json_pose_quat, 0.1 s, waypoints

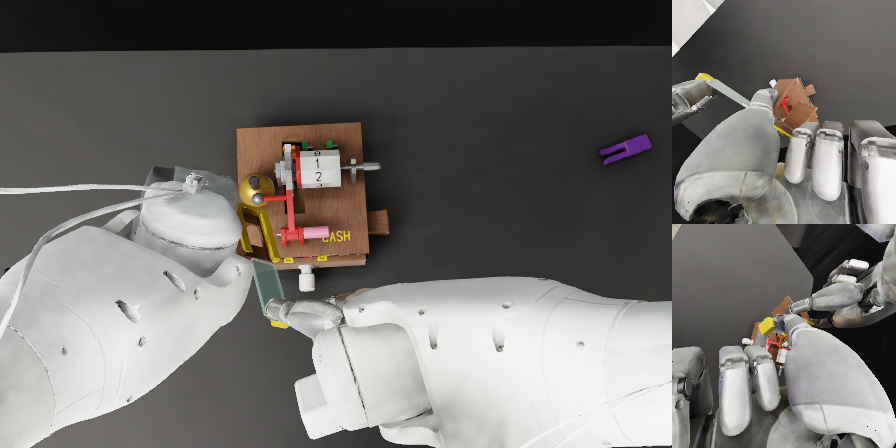R 351 35 261, 15 79 -59, 9 58 81, 19, tips -47 -78 193, -44 -105 193, -23 -75 100, -5 -78 94, 15 -85 83. L 435 100 234, -22 13 -97, 97 16 -20, 60, tips -49 64 199, -48 136 199, -17 77 102, 2 78 96, 21 80 84. Camera 260 -6 1026, 23 -3 -97, -11 -99 0
{"right": {"position": [0.351, 0.035, 0.261], "rotation": [0.045, 0.075, 0.888, 0.451], "gripper": 0.019, "thumb": [-0.047, -0.078, 0.193], "index": [-0.044, -0.105, 0.193], "middle": [-0.023, -0.075, 0.100], "ring": [-0.005, -0.078, 0.094], "little": [0.015, -0.085, 0.083]}, "left": {"position": [0.435, 0.100, 0.234], "rotation": [0.126, -0.646, -0.752, 0.025], "gripper": 0.060, "thumb": [-0.049, 0.064, 0.199], "index": [-0.048, 0.136, 0.199], "middle": [-0.017, 0.077, 0.102], "ring": [0.002, 0.078, 0.096], "little": [0.021, 0.080, 0.084]}}

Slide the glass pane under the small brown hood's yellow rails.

{"right": {"position": [0.355, 0.037, 0.259], "rotation": [0.047, 0.065, 0.898, 0.434], "gripper": 0.000}, "left": {"position": [0.435, 0.101, 0.234], "gripper": 0.016, "thumb": [-0.050, 0.064, 0.199]}}
